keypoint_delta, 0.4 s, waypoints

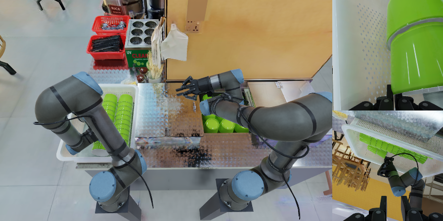R 69 806 656, -91 41 -1, 15 31 -94, 22. L -559 1085 682, -52 72 45, 74 65 -17, 5. Camera 1188, 0 83 56, 100 0 0

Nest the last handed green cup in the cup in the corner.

R500500500499499504501501496 L500504526497498501505504499
